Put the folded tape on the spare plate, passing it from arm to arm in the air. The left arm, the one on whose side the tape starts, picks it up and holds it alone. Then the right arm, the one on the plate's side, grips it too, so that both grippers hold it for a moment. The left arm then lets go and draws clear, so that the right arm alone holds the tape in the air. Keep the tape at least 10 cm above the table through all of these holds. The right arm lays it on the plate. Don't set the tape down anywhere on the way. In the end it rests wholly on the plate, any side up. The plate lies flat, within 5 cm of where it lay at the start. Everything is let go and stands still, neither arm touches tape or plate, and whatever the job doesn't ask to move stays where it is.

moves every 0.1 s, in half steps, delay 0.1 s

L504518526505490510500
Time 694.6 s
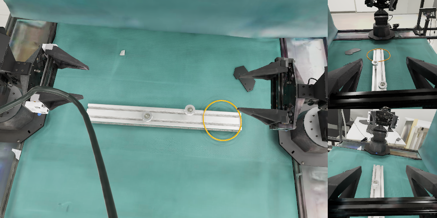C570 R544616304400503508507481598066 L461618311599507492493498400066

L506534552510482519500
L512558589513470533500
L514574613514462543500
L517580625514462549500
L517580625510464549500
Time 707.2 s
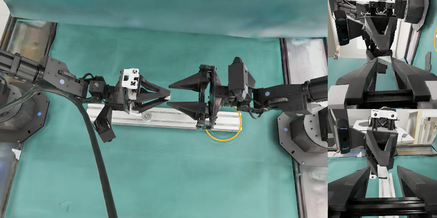C570 R506630308400503509509500600039 L508631307600500492499599490018

R498506498
R498504500
R498502500500498500493
R500502498500498500493
hold
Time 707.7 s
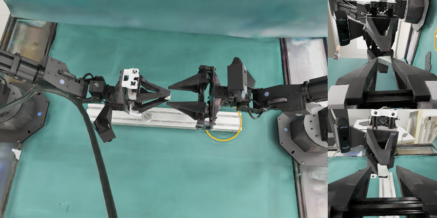C570 R506631308400503509509500600033 L508631307600500492499599490018

hold
hold
hold
R500498500500500500467
R500500500500500500467
R500500502500500500482
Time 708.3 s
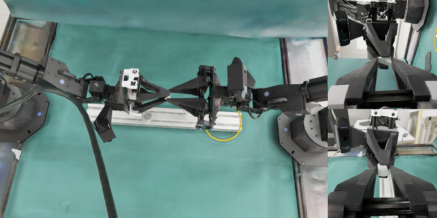C570 R506631308400503508508500600014 L508631307600500492499599490018

R500500500500500500486
R500500502500502500486
R500500502500502500486
hold
hold
hold
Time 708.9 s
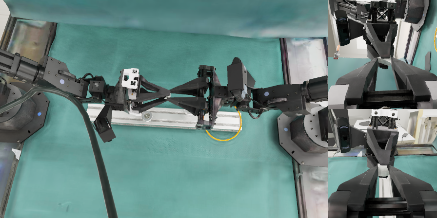C570 R506631308400503509509500600014 L508631307600500492499599490018

hold
hold
hold
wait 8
L500498500500500500525
L500500498500500500525
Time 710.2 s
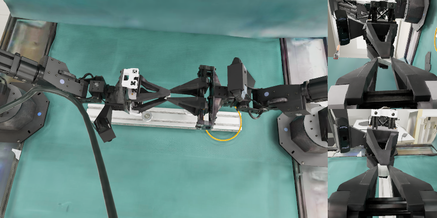C570 R506631308400503509509500600014 L508631307600500492499599490022

L500498500500500500520
hold
hold
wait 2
R518502500503500494490 L476500502
R536504501505500488490 L454496504
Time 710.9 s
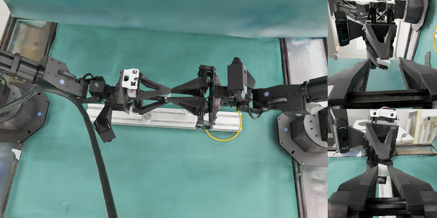C570 R506630308400503509509500600014 L507632307600501492498599490042

R580518523510508473490 L440494507
R614532546515514459490 L438494507
R630546567516520450490 L444494505
R631560573514524447490 L446496505
R627570580511526445490 L452498506
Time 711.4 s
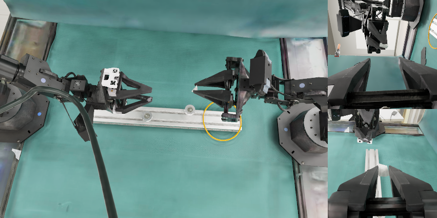C570 R528635318406529520517487598014 L495631308600501492499600490042

R623572580507528443490 L456496506
R619580582503530442490 L462496505
R619584582499530440490 L464500505
R613592579490528435490 L468502505
R611594575484528435490 L470500505
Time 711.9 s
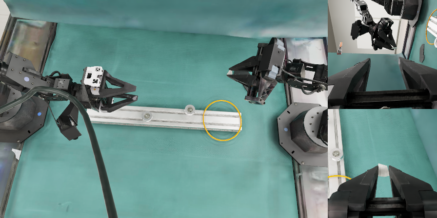C570 R554650335433563539528473592014 L486631309600500492499600490042

R598594570476522434490 L476502504
R586590565472516434490 L478504504
R571588554465508437490 L482502504
R560588543461500439490 L484502503
R543578530459492447490 L488504503
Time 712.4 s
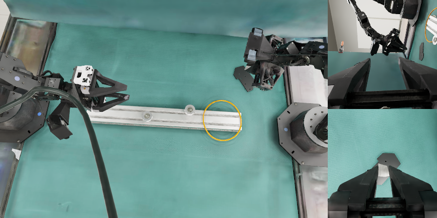C570 R572669348476593527524479595014 L482630309600499492500600490042

R532570519460488455490 L490506503
R519556508465486467490 L494506503
R514546503470486472490 L494506503
R508530499478490482490 L496504502
R506520497485492487490 L498504502
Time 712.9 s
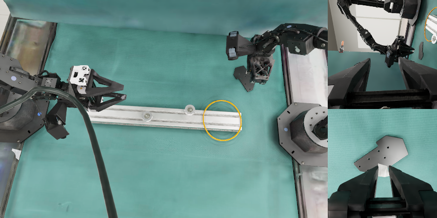C570 R577680350499600502511498599014 L480630309600499492500600490042

R504510500491496493490 L498504502
R504506500494500497490 L500506502
R504500500 L500504502
R504500498
R504502498
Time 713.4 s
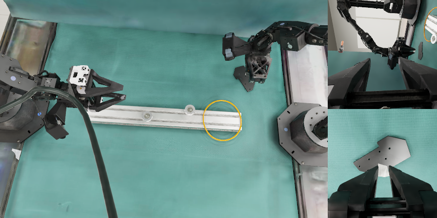C570 R577681350502600499510501600014 L480630309600500492499599490042

R504502498
hold
hold
hold
hold
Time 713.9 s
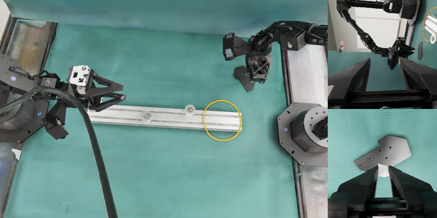C570 R577682350502600498510502599014 L480631309600500492499599490042

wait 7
R498504502502498500490
R494510504
R495512506502498502490
R493514507
R492514505
R494512503502500500490
